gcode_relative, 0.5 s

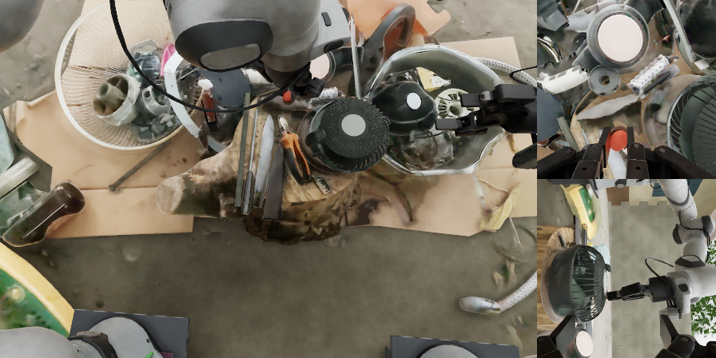R 469 -271 141, -9 100 1, 1 -1 100, 88. L 516 12 108, 13 -5 -99, -42 -91 -1, 20. Camera 171 8 710, 27 5 -96, 7 -100 -3

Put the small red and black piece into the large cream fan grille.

T1 G91 G1 X0.0 Y0.0 Z0.0 A0.0 B0.0 C0.0 S88.0
T2 G91 G1 X0.4 Y-0.1 Z0.8 A0.0 B0.0 C0.0 S0.0
